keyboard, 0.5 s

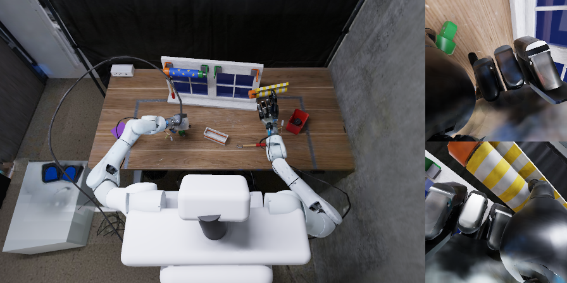R 258 959 759, -17 -76 62, 18 -64 -74, 40, tips -25 -136 245, -24 -189 246, -5 -142 145, 20 -138 143, 37 -147 131. L -205 1242 732, -26 86 43, 86 0 51, 53, tips -47 135 233, -47 199 231, -20 155 132, 0 156 130, 15 166 116. Camera 1308, -1 89 46, 100 2 0

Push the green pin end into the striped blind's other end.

R> a1 x25 L> f20 w1 z3
